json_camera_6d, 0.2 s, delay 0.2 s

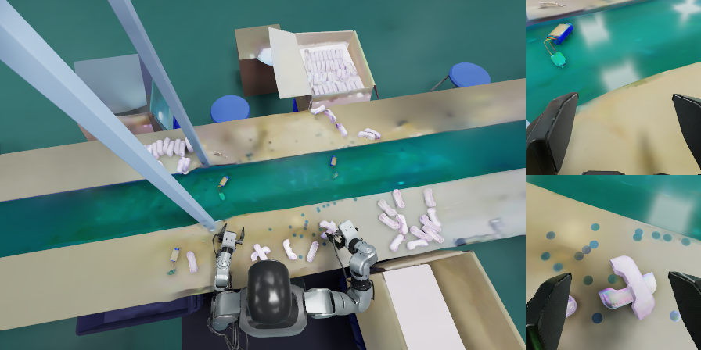R 294 222 949, -38 -29 88, 86 -46 22, 69. L -126 235 1043, 18 -71 69, 97 23 -2, 71. Camera 1117, -2 -40 -92
{"right": {"position": [0.294, 0.222, 0.949], "rotation": [-0.342, -0.836, -0.428, 0.859, -0.463, 0.219], "gripper": 0.069}, "left": {"position": [-0.126, 0.235, 1.043], "rotation": [0.141, -0.671, -0.728, 0.973, 0.230, -0.024], "gripper": 0.071}}

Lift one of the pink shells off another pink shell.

{"right": {"position": [0.299, 0.221, 1.002], "rotation": [-0.583, -0.766, -0.270, 0.724, -0.641, 0.255], "gripper": 0.046}, "left": {"position": [-0.104, 0.253, 1.031], "rotation": [0.361, -0.611, -0.704, 0.842, 0.539, -0.037], "gripper": 0.051}}
